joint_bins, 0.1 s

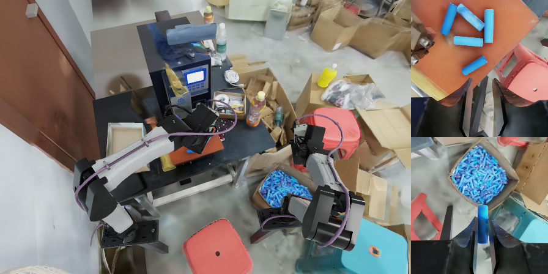R joints -23 62 29 -22 0 -22, 223 -406 55, 53 -21 -82, -7 -98 21, 14. L joints -54 95 88 -54 -16 -12, 255 20 191, 50 -21 -84, -57 -81 -14, 26. Camera -150 12 887, 53 -4 -85, -10 -100 -2

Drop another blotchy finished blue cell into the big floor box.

115 138 127 138 118 120 0 129 135 136 127 129 130 77
